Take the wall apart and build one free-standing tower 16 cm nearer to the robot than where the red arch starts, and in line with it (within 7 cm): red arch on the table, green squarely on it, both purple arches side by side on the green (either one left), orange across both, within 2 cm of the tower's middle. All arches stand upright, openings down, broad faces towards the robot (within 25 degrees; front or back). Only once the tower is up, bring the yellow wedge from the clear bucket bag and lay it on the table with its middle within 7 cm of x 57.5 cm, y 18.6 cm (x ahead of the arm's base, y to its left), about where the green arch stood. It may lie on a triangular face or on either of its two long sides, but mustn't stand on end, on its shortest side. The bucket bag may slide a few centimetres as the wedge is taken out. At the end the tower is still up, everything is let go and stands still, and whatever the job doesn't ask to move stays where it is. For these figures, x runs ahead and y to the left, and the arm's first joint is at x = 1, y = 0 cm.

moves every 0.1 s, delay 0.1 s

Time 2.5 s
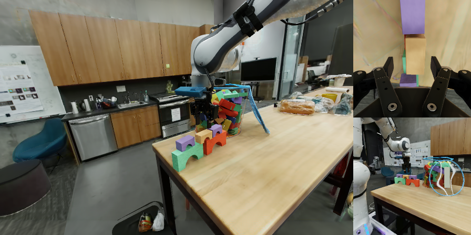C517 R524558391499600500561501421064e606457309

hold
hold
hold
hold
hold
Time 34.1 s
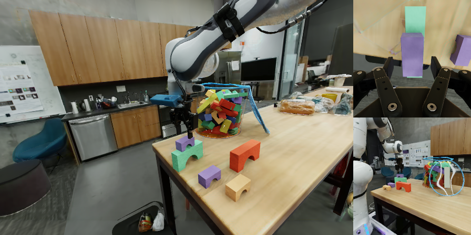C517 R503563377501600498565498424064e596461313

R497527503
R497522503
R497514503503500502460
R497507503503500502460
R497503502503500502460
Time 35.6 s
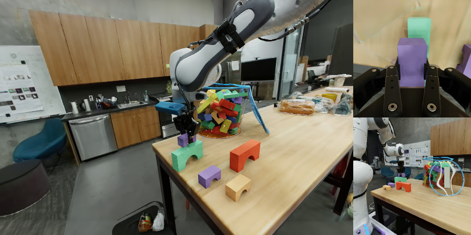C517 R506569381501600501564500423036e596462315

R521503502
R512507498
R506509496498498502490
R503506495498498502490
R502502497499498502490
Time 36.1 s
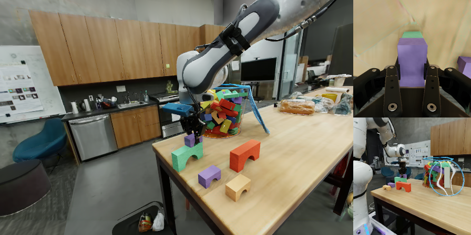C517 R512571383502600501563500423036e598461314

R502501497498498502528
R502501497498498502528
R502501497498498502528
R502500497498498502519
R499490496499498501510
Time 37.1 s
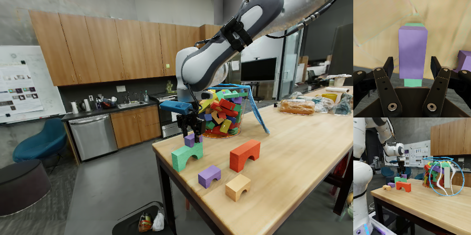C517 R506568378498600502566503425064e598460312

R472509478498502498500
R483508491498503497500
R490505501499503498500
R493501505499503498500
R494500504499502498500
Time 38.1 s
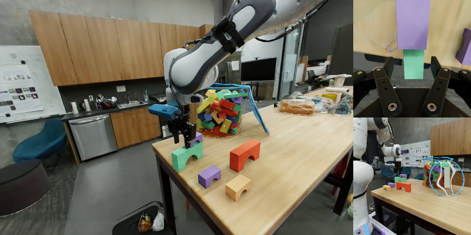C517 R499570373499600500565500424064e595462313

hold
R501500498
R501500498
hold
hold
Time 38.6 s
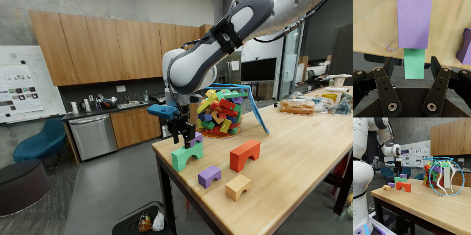C517 R499570373500600499565499424064e594463314

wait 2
R502509500
R502519501501499500500
R502526501
R500531502
R498528502
R497524503
R497515503501500502460
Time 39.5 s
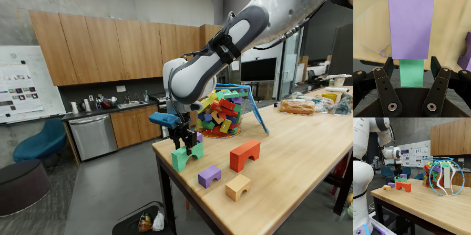C517 R500578372502600499565498424064e592464316

R497509503502500502460
R497505504502500502460
R497503504502500503460
R497503503502501503460
R497503503502501503464
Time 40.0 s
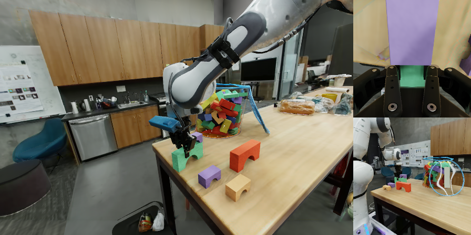C517 R500580372502600499565497424035e591465317

R501495502501500502465
R505486500501500501465
R517476498
R528467495
R545460491500502500490
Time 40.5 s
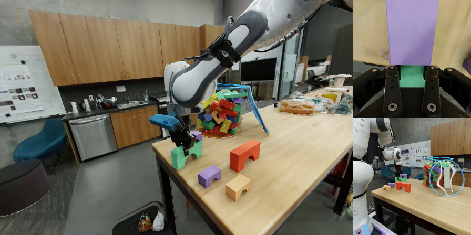C517 R501577374500600501564501424035e594463314

R559456486499503500490
R571456483498503500490
R578458480498503500490
R580460478498503500490
R581463477498502500490
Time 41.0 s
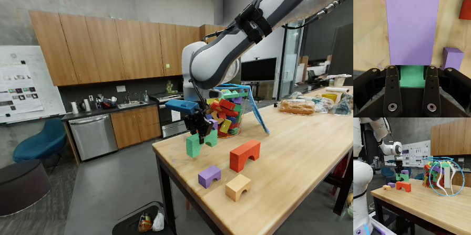C517 R518565373500600502560502420035e605456303

R580466476497502500490
R579468476497503500490
R573479477497503501490
R567490478498502501490
R550506480
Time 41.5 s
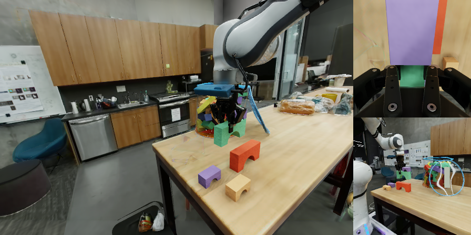C517 R547555370501600502555501416035e621452285

R534518482
R517516487498498502490
R507510492498498502490
R502503496498498503490
R500498498499498503490
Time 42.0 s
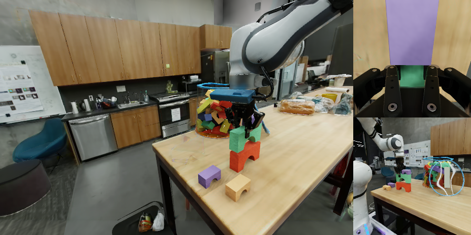C517 R556560366503600501554499416035e626452279

R499497499499498503490
R500497498499499503490
R501497498
R501498499
R501498499
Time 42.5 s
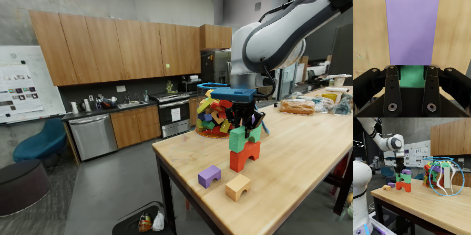C517 R555560365500600500555500416035e626452279

hold
hold
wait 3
R499504500500500498490
R499507500499499497490
R499509501
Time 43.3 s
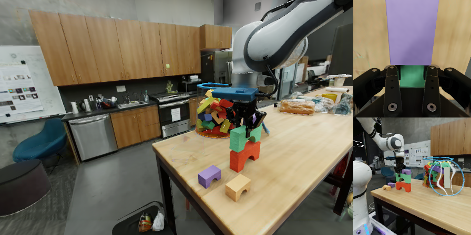C517 R556560365500600500555500417035e627452278

R499510502
R499509503
R499507503
R499506504501500498529
R499505504501500498529
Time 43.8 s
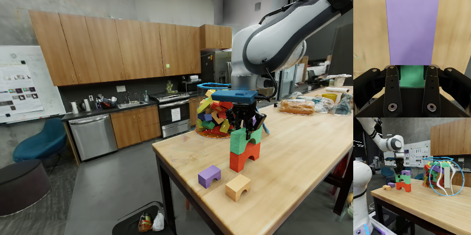C517 R556561364501600499556499417035e626452279

R499504504501500498529
R500504504501500498520
R499491503501500498511
R499478503
R488460497
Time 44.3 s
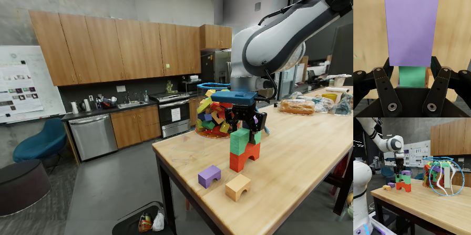C517 R555562365501600500556499417064e626452279

R480445490
R464452479
R450465470499501500500
R441489463
R438508461496501500500
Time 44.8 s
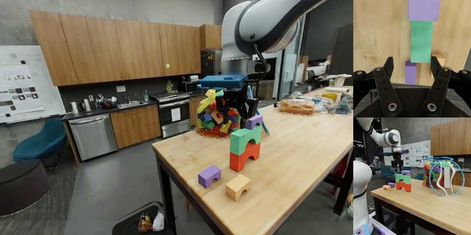C517 R544549361501600503557503418064e625453278

R442527465496502500500
R444540472496502500500
R453554480496502501500
R462562485497502501500
R475565491497502500500
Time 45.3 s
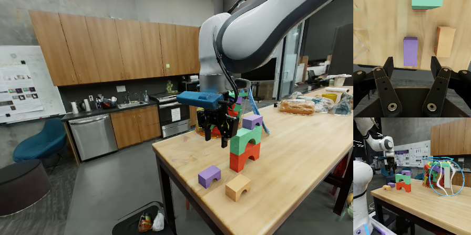C517 R524563349500600501558501418064e616453286

R485565495
R492545497
R495524498
R496507499
R497498499
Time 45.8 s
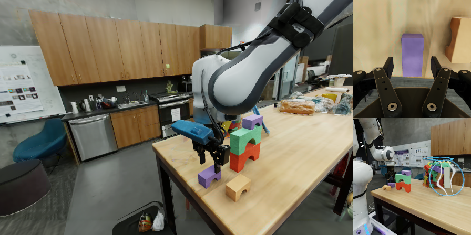C517 R521580348501600499557499418064e608454296

R498495499
R498496499
R498496499
R499496499
R500497500
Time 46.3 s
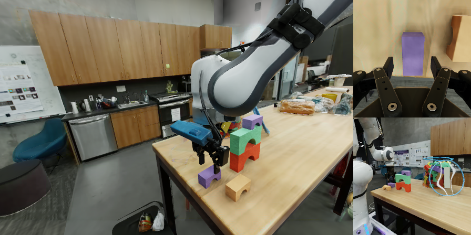C517 R520580348500600499557499418064e608454296

R501498501
R502499501
R502500501
R502500500
hold
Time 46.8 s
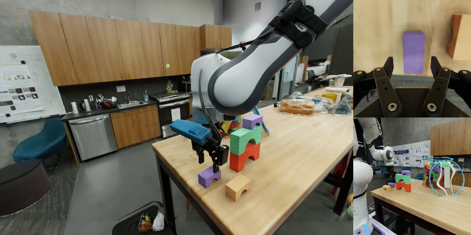C517 R520579348500600500556500417064e608454295

hold
hold
hold
hold
hold
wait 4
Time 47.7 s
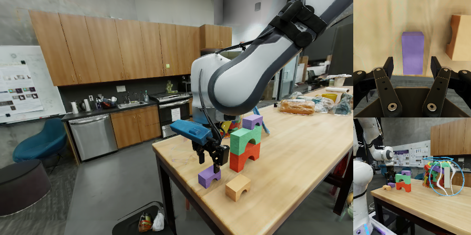C517 R520579348501600500556499417064e608454296

hold
R500509501
R499519501
R499527501
R498533501
R496532502
R495529502
R494521502501501503460
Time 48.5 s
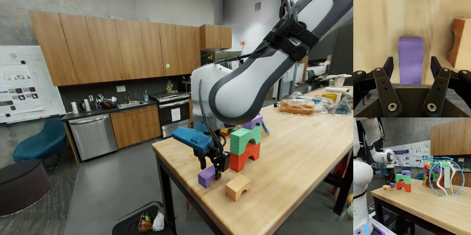C517 R522586348503600499557497418064e605455299

R494514501501501503460
R495509501501501503460
R495507501501501503460
R495507501502501503460
R495507501501501503464
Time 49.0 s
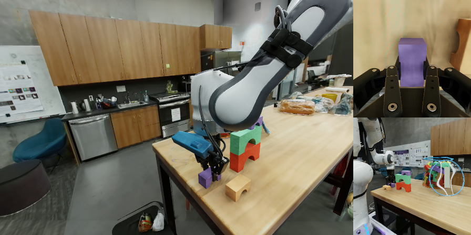C517 R521588348502600499557498418036e604456301

R497497500501501502464
R498487500500501501464
R498468500
R498448499
R500430498
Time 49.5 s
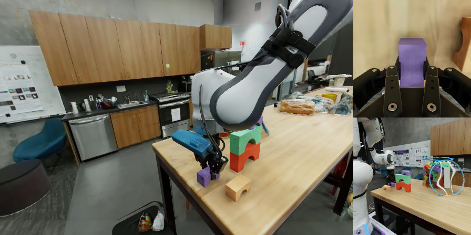C517 R520586349500600501557500418036e605455299

R501418496
R505415495
R508415495
R520422499497498500490
R529428504497498500490
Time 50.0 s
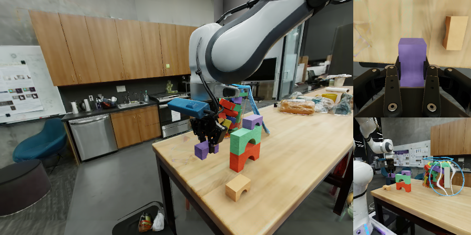C517 R520560350500600503555502416036e614453288

R544446510497498500490
R555462515496498500490
R563483517496498500490
R567500517496499500490
R554516510496498500490
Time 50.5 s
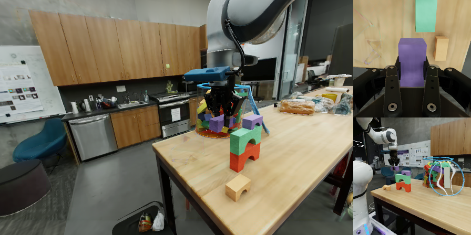C517 R537544359501600503554502416036e624452280

R539525503497498501490
R520519497498498501490
R509511495499498502490
R503502495499497502490
R501497497500497502490
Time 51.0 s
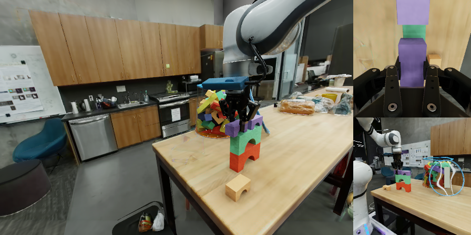C517 R549551361502600500554499416036e627453277

R500496497500498502490
R500496497500498502490
R501497497
R501498498
hold
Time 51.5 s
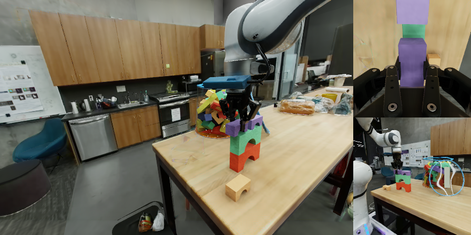C517 R549550361501600500555500417036e627453276

hold
hold
hold
hold
hold
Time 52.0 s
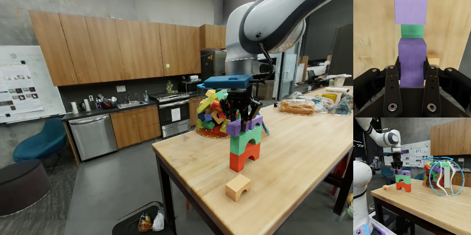C517 R549550360501600500556500417036e627453275

hold
R502501503
R505501505
R508501507
R510501508
R511501509500500499490
R512501509
R509503507
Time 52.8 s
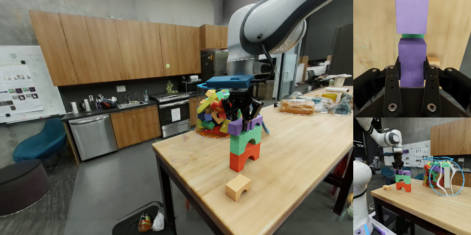C517 R551550362501600500555500417036e627453275

R507505505
R505505503
R504504503
R503503503500499499528
R503502503500499499528
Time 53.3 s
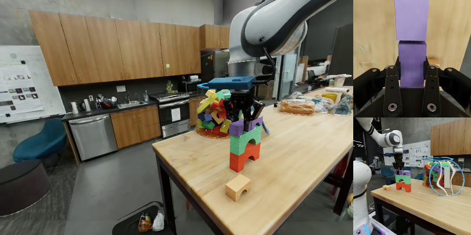C517 R553551363501600500555500417036e627453275

R503502503500499499528
R502502503500499499520
R501487502500499499510
R499473500
R492455486
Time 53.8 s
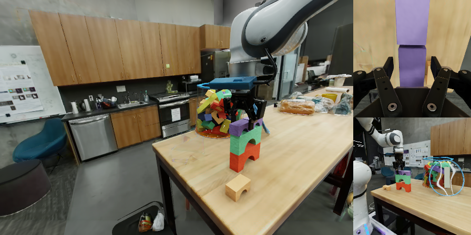C517 R554551364501600500556500417064e628453275

R487441472
R479454451
R472473434
R470505427498503500500
R472528428498503500500
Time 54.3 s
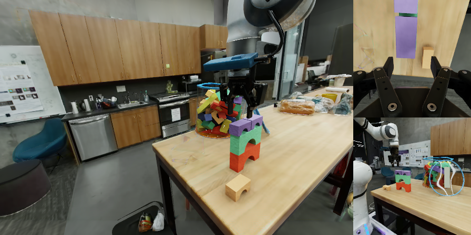C517 R546538354500600502558501419064e631454270

R481550442498504500500
R486564456499504501500
R492573472499504501500
R495578482499504500500
R496576489499504500500
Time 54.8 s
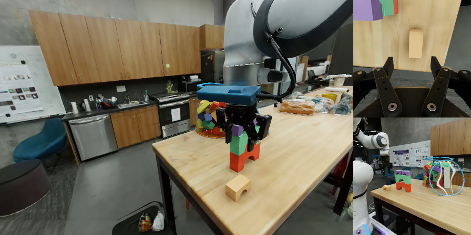C517 R540560336500600501558501419064e630454269

R496574492498504500500
R496550494498503500500
R496528496498503500500
R495510498499504501500
R495501499500504501500
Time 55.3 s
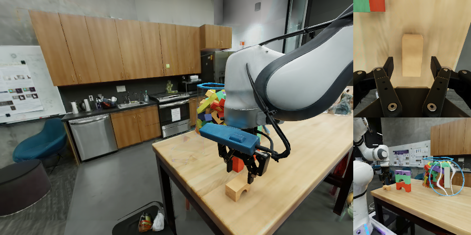C517 R540579334501600500558499419064e623453276

R496498498500503501500
R496498498500503500500
R497498498
R497498499
R498498500
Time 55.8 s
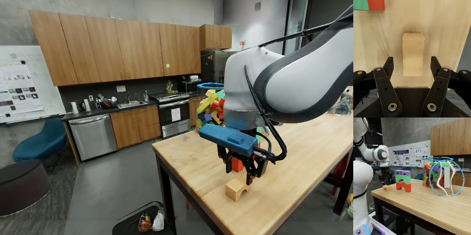C517 R539579334500600500556500417064e622453276

R499498500
hold
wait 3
R500509499
R500519499
R500527500
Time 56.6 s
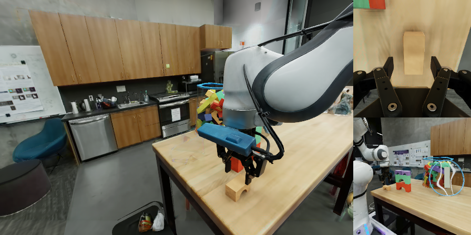C517 R539579334500600500556500417064e622453276

R500533500
R501532501
R501528501
R501520502500500500460
R501514502501499500460
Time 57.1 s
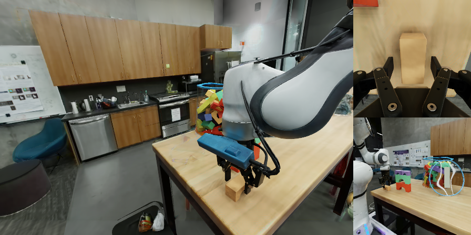C517 R538587333500600498555499416060e617452281

R501509503501499500460
R502507502502499500460
R502506502502499500460
R502506502502499500462
R503496501502499500462
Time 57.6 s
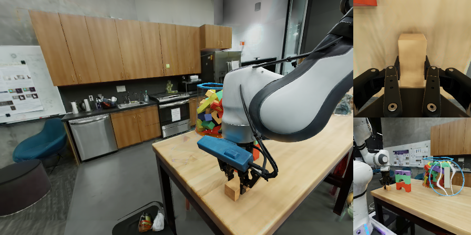C517 R538588333500600499555499416038e617452282

R504486500501499500462
R506465499
R508445498
R509426495
R509414492
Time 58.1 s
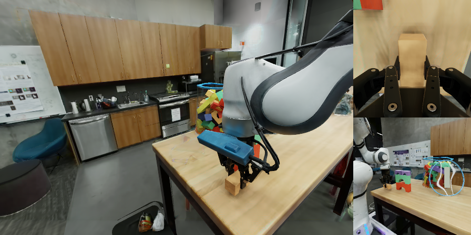C517 R539582335500600501554500416038e620453278

R509409489
R509409488498498501490
R513413495497498501490
R516417502496497501490
R523430520495497501490
